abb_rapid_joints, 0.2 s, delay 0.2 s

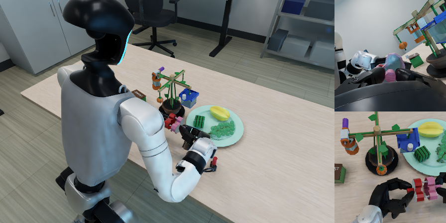R joints -10 -34 -7 -16 33 52 24, 214 -102 114, 3 98 21, 84 9 -54, 13, tips -33 75 131, -33 95 124, -59 42 53. L joints -6 0 -17 -29 -27 55 23, 206 -31 111, 26 -94 22, 82 10 -57, 13, tips 23 74 117, 24 96 119, 54 44 49. Camera -220 -413 694, 55 48 -68, 66 -75 0
T_ROB_R: MoveAbsJ [-10.5,-33.9,-7.4,-16.3,32.8,51.7,24.3], vmax, fine, tool0;
T_ROB_R: g_MoveTo 13.5;
T_ROB_R: Set_thumb [-32.5,75.5,131.1];
T_ROB_R: Set_index [-33.0,95.2,124.2];
T_ROB_R: Set_middle [-59.1,42.1,53.0];
T_ROB_L: MoveAbsJ [-5.7,-0.4,-16.9,-29.5,-27.0,55.4,22.5], vmax, fine, tool0;
T_ROB_L: g_MoveTo 13.2;
T_ROB_L: Set_thumb [23.5,73.9,116.7];
T_ROB_L: Set_index [23.9,95.5,119.1];
T_ROB_L: Set_middle [54.4,44.2,48.6];

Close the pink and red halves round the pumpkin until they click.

T_ROB_R: MoveAbsJ [-10.2,-36.1,-8.8,-13.2,32.6,49.5,27.4], vmax, fine, tool0;
T_ROB_R: g_MoveTo 0.0;
T_ROB_R: Set_thumb [-32.5,75.4,131.1];
T_ROB_L: g_MoveTo 0.0;
T_ROB_L: Set_thumb [23.4,74.0,116.6];
T_ROB_L: Set_index [24.0,96.0,119.3];
